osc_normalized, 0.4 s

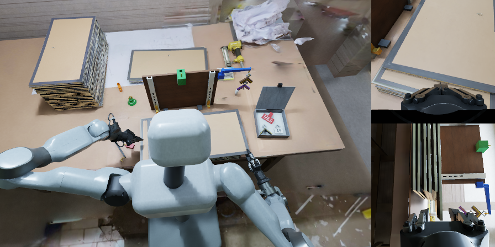R 210 -413 55, 96 26 0, 0 0 100, 42. L 325 180 97, 15 -60 -79, -97 -25 1, 0. Camera -193 -37 1215, 47 -3 -88, -9 -100 -1

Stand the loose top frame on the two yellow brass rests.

[-0.003, 0.000, 0.002, 0.000, 0.000, 0.000, 0.14, 0.000, 0.000, 0.000, 0.000, 0.000, 0.000, 1.00]
